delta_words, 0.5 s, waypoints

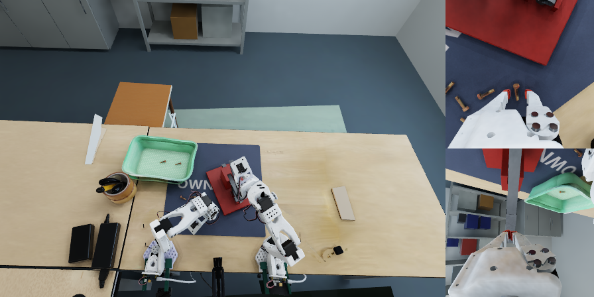R 52 671 304, -43 52 74, -86 2 -51, 0. L -24 847 229, 3 100 3, 70 0 -71, 20. Camera 871, 2 85 52, 100 -2 0

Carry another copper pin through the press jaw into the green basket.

R right 0 tipaway 0 L right 1 down 12 away 3 tipaway 1 tipright 1 open 1
